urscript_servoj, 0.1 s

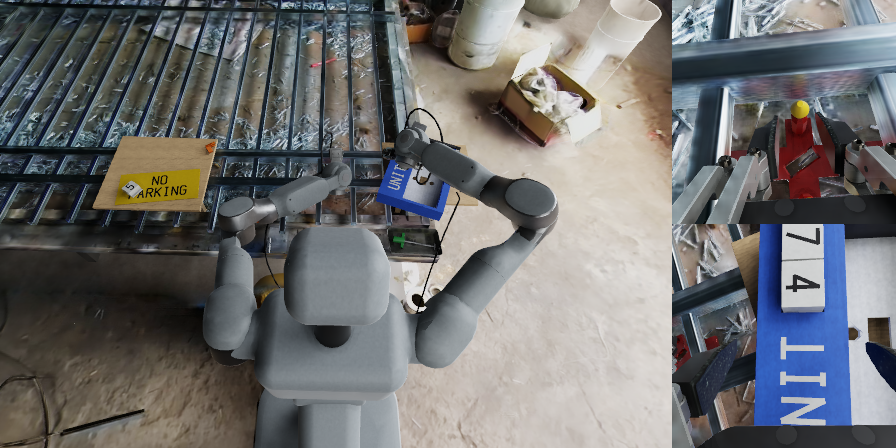R joints 55 50 -94 88 163 -16 57, 662 -233 200, 48 -10 -87, -33 -94 -8, 100. L joints -10 -80 55 -61 -109 19 -55, 758 -2 50, 68 2 -73, 2 -100 -1, 30. Camera -197 8 1206, 51 -1 -86, 2 -100 3
servoj([0.9666, 0.8730, -1.6330, 1.5288, 2.8493, -0.2762, 0.9884]) # right
rq_move(1) # right
servoj([-0.1717, -1.4023, 0.9662, -1.0580, -1.9013, 0.3376, -0.9669]) # left
rq_move(180) # left

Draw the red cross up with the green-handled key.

servoj([0.8567, 0.8955, -1.5406, 1.4572, 2.7953, -0.3180, 1.0473]) # right
rq_move(0) # right
servoj([-0.1868, -1.3690, 0.9480, -1.1524, -1.9297, 0.3422, -1.0314]) # left
rq_move(178) # left
